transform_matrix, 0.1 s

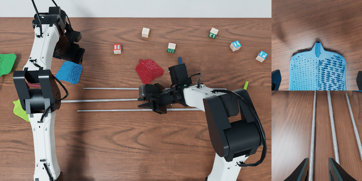R 321 -19 60, 0 85 -53, 100 4 6, 25. L 518 273 51, 7 -2 -100, -30 -96 0, 90. Camera 3 -16 893, 41 2 -91, 1 -100 -2
right matrix: -0.072 0.997 0.001 0.321 0.526 0.037 0.850 -0.019 0.848 0.062 -0.527 0.060; gripper: 0.025
left matrix: 0.953 -0.295 0.074 0.518 -0.294 -0.955 -0.021 0.273 0.077 -0.002 -0.997 0.051; gripper: 0.090

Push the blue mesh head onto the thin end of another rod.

right matrix: -0.010 1.000 -0.017 0.312 0.547 0.020 0.837 -0.018 0.837 0.000 -0.548 0.031; gripper: 0.024
left matrix: 0.949 -0.307 0.071 0.523 -0.307 -0.952 -0.014 0.272 0.072 -0.009 -0.997 0.034; gripper: 0.091
